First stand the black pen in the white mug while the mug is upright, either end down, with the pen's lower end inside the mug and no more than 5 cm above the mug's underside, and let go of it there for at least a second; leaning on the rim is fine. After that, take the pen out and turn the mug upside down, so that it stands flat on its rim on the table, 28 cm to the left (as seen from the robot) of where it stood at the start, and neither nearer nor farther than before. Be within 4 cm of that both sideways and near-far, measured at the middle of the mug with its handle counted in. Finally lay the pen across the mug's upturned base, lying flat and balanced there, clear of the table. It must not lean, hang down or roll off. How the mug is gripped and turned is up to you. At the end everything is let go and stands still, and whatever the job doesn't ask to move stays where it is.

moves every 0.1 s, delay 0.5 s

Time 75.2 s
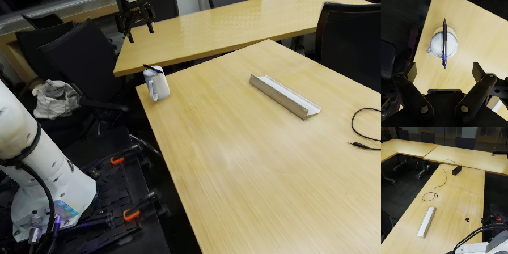C542 R441579469499600500573501568087e402469364

hold
hold
hold
hold
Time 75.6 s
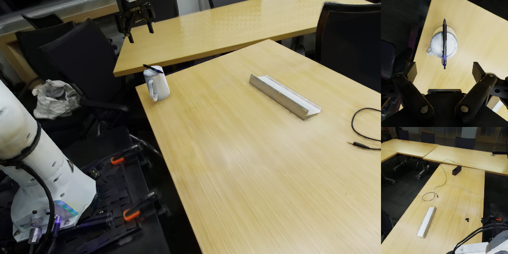C542 R441579469499600500573501568087e402469364

hold
hold
hold
hold
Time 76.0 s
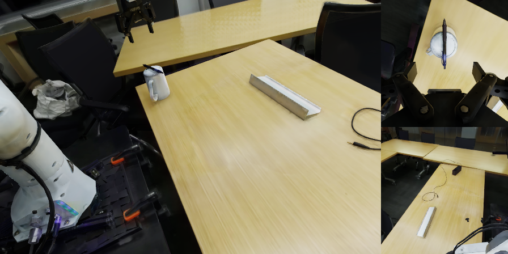C542 R441579469500600500573500568087e402469364

done
